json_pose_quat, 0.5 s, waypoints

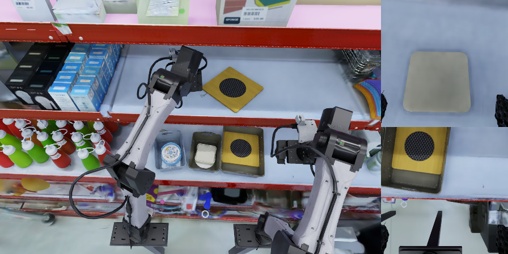R 192 -275 310, 42 1 -91, -1 -100 -2, 94. L 438 84 382, 77 8 -63, 11 -99 0, 93. Camera -134 39 930, 56 1 -83, 1 -100 0
{"right": {"position": [0.192, -0.275, 0.310], "rotation": [0.008, -0.977, 0.006, -0.215], "gripper": 0.094}, "left": {"position": [0.438, 0.084, 0.382], "rotation": [0.022, -0.901, -0.048, -0.430], "gripper": 0.093}}

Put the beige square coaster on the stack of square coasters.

{"left": {"position": [0.472, 0.093, 0.340], "rotation": [0.026, -0.903, -0.044, -0.427], "gripper": 0.094}}
